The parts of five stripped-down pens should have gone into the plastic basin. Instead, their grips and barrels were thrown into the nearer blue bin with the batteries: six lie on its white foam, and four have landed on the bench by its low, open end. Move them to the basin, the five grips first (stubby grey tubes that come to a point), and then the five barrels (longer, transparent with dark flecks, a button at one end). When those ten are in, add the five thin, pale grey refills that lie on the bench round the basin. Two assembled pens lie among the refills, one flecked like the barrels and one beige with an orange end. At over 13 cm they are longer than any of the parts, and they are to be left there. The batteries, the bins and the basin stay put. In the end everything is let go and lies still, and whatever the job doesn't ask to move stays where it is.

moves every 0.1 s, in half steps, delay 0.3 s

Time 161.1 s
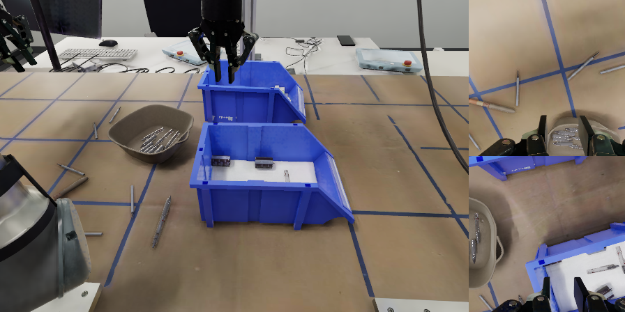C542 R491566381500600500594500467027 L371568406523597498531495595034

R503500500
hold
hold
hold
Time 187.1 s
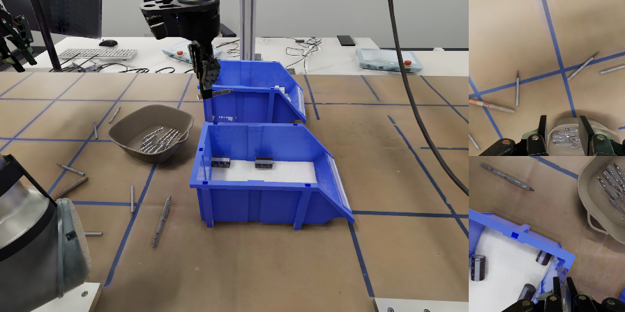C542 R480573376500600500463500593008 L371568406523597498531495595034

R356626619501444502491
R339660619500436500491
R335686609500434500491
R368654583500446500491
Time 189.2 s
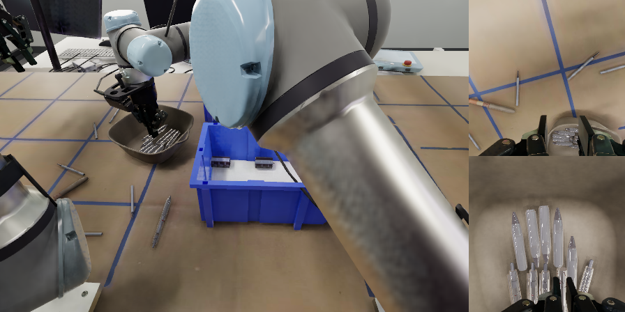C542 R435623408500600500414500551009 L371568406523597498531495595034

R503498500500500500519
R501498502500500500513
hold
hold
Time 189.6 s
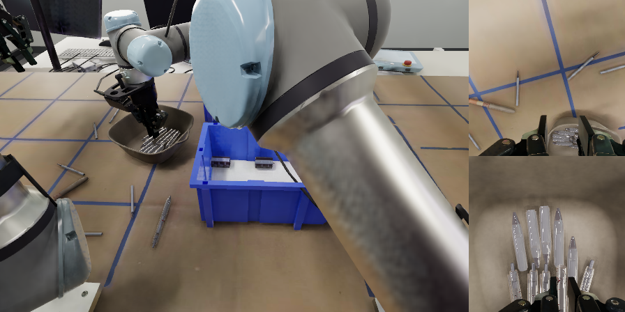C542 R435623408501600500414501551021 L371568406523597498531495595034

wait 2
R505490504501504502500
R525466511501512502500
R557432521501528502500
R594392528500546500500
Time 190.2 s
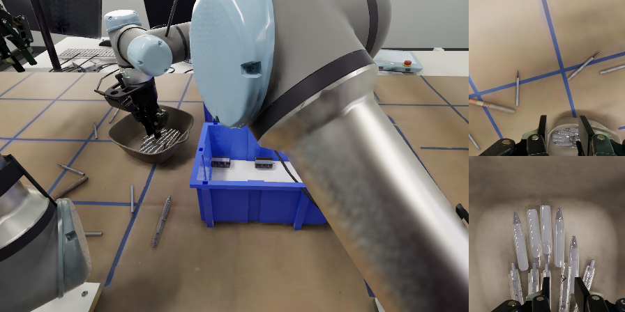C542 R435622408501600500414501551028 L371568406523597498531495595034

R635350533500564500500
R674314532500580500500
R645348523500566500500
R670330513500576500500
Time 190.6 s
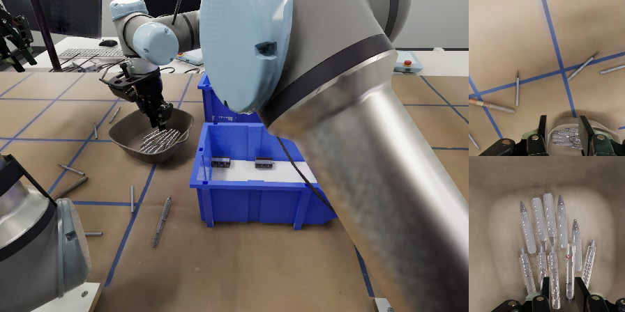C542 R441615410500600500420500559028 L371568406523597498531495595034

R692314500498588501500
R659352494498572501500
R685332480498584501500
R704324461498592501500
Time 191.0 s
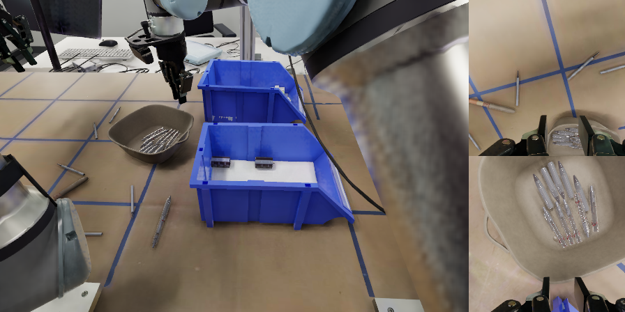C542 R460594414500600500441500581028 L371568406523597498531495595034

R664360463499576498500
R682350445499586498500
R691348426499592498500
R652382437500574500500
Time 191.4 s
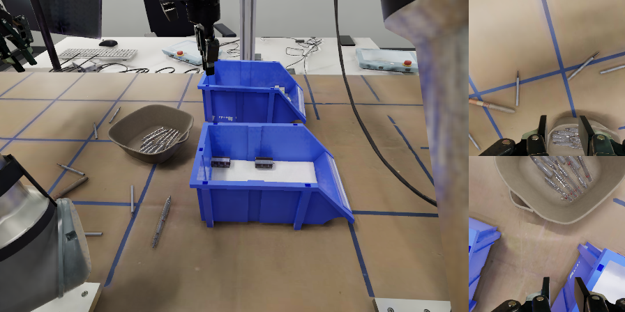C542 R482573413500600500472500596028 L371568406523597498531495595034

R659380420500578500500
R657386409500580500500
R656392398498582501500
R644402396498580501500
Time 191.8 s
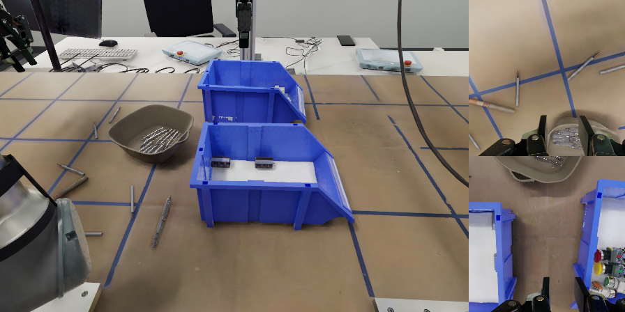C542 R504555406500600500507500600028 L371568406523597498531495595034

R621420405498568501500
R587444425500552500500
R555466450500534500500
R531484471500520500500
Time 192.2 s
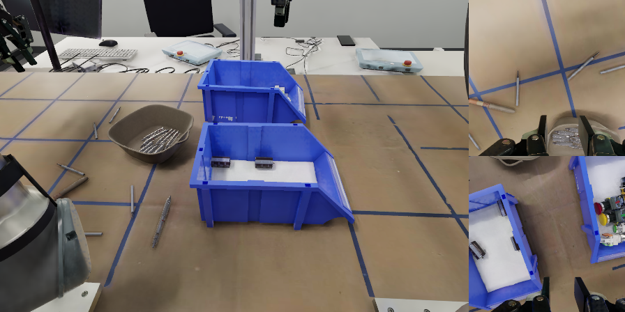C542 R522542395500600500539500592028 L371568406523597498531495595034

R516494484500510500500
R507500493
R504502495
R500504497
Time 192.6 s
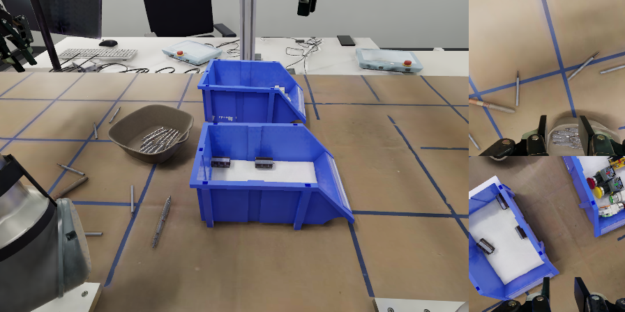C542 R530536388500600501554500584028 L371568406523597498531495595034

hold
hold
hold
hold
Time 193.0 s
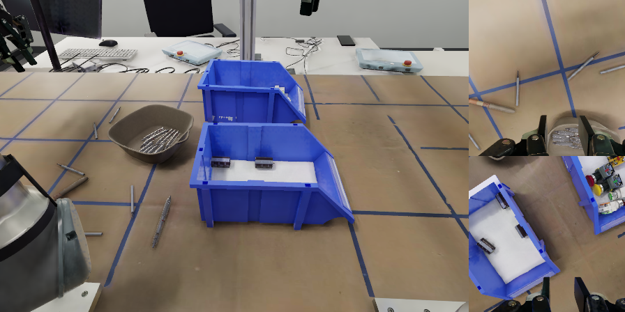C542 R531536387500600501556500583028 L371568406523597498531495595034

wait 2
L504514505501506502500
L508548519505524506500
L521598536509548513500
L537652552512574521500
L554692562513594525500
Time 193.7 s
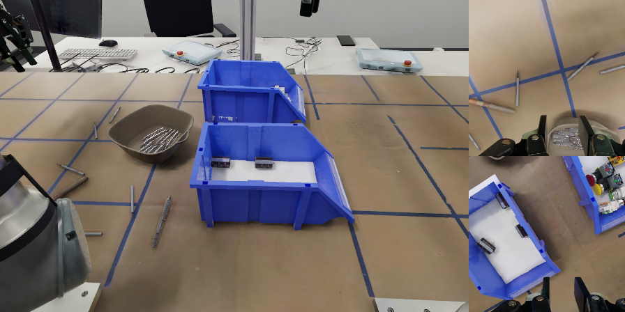C542 R531536387500600500556500583027 L371568406523597498532494595034

L569716561515608528500
L577716553514610529500
L577696538512602526500
L565652525508580521500
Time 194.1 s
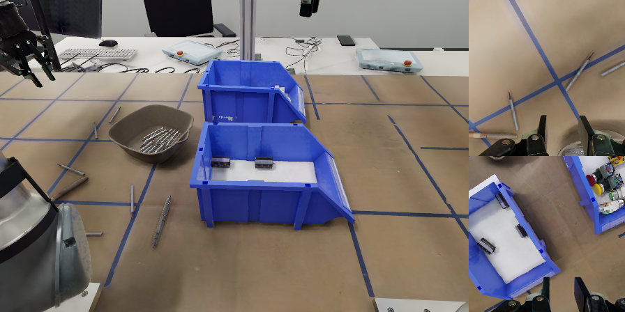C542 R531536387500600500556500583027 L374584412515599498556494583034

L545602514505554514500
L527560507501532509500
L514532502501516504500
L507516500500508503500
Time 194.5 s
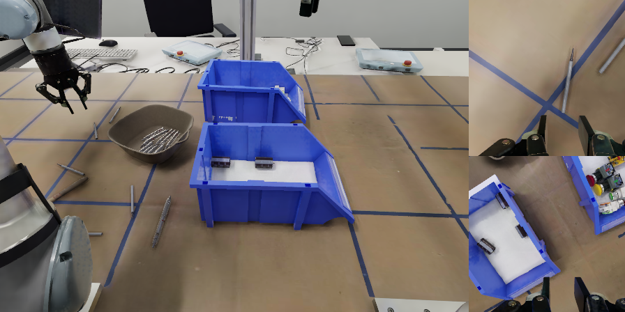C542 R531536387500600500556500583027 L383607418503600499585498552034

L504510499
L502506499
L502504499
hold
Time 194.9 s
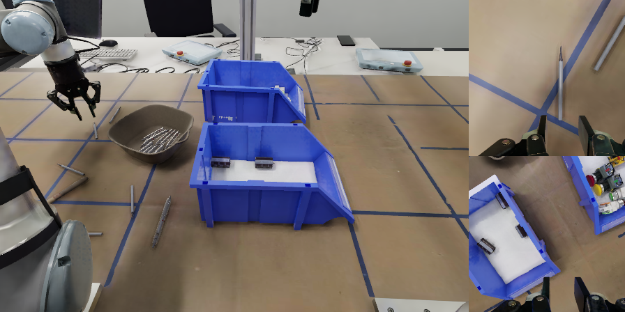C542 R531536387500600500556500583027 L385612418500600500590500543034

hold
hold
hold
L497508507
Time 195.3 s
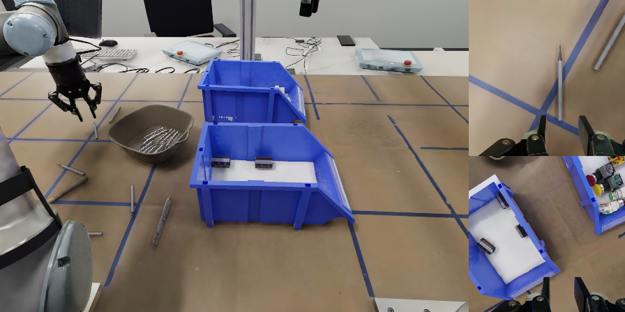C542 R531536387500600500556500583027 L386613418500600499590500543034

L495516511
L494526516
L492530520
L492534520
L491538519
L493540517
L493540515
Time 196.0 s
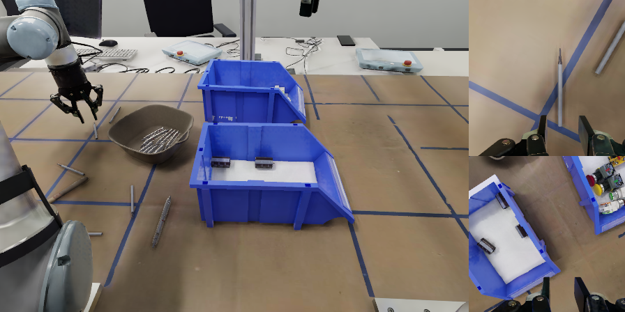C542 R531536387500600500556500583027 L385616419500600499590500543034

L494542512
L494542509
L496532505
L497530502
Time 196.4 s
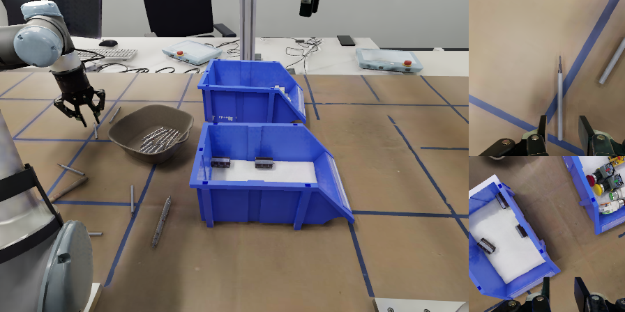C542 R531536387500600500556500583027 L385621421500600499590500543034

L498530501
L498526501
L498520501
L497514500
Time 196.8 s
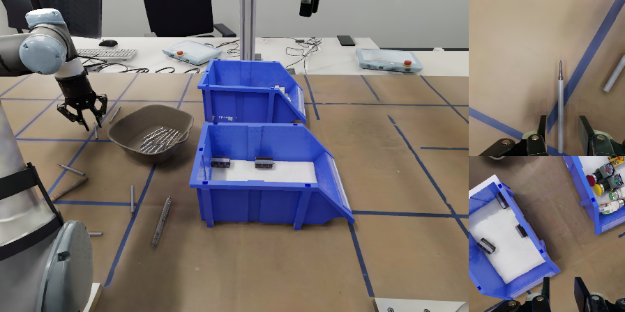C542 R531536387500600500556500583027 L384625422500600499590500543034

L497508500
L497504500
L497502500500500500466
L498500501500500500466
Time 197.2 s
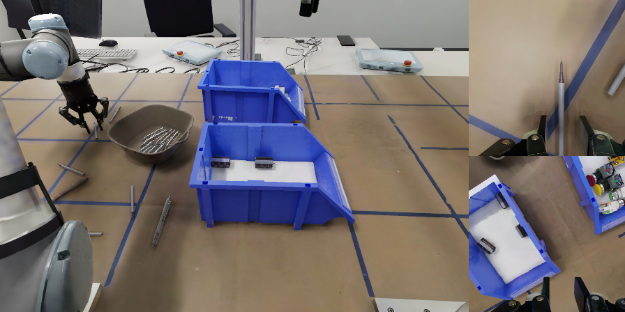C542 R531536387500600500556500583027 L384627422500600499590500543034

L498500501500500500466
hold
L498500501500500500482
L500498500500500500495
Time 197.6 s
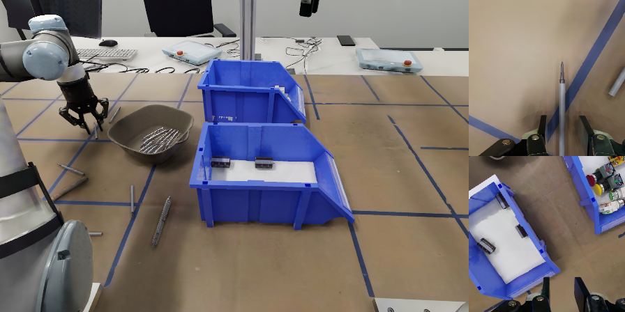C542 R531536387500600500556500583027 L384628422500600499590500543026

L500498500500500500495
L500498500500500500495
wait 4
L500490500
L500480500
L500472500
L500466500
L500464500502504499495
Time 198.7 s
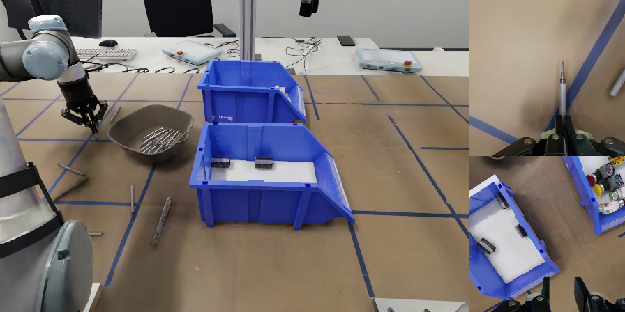C542 R531536387500600500556500583027 L384628422500600499590500543005

L501462502502508499495
L501462502502520499495
L501464502500532500495
L500472500500528500495
